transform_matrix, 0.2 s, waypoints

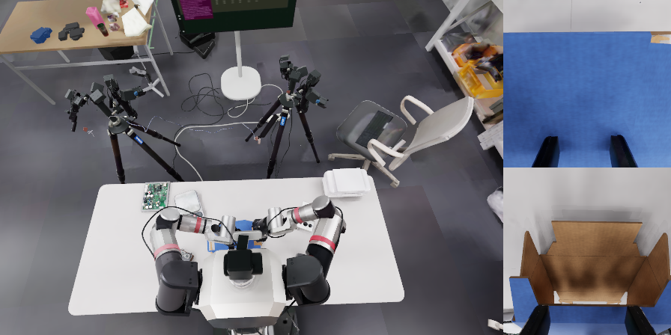R 231 -47 114, -4 42 -91, -100 -10 0, 61. L 212 75 114, 1 -1 -100, -10 100 -1, 41. Camera 8 -41 1442, 42 -1 -91, -4 -100 -1
right matrix: 0.087 -0.995 -0.040 0.231 -0.902 -0.096 0.421 -0.047 -0.423 0.000 -0.906 0.114; gripper: 0.061
left matrix: -0.995 -0.099 0.012 0.212 -0.099 0.995 -0.007 0.075 -0.012 -0.008 -1.000 0.114; gripper: 0.041

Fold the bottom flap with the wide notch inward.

right matrix: 0.086 -0.995 -0.041 0.231 -0.902 -0.095 0.421 -0.046 -0.423 0.001 -0.906 0.109; gripper: 0.060
left matrix: -0.995 -0.102 0.005 0.210 -0.102 0.995 -0.004 0.076 -0.004 -0.005 -1.000 0.112; gripper: 0.040
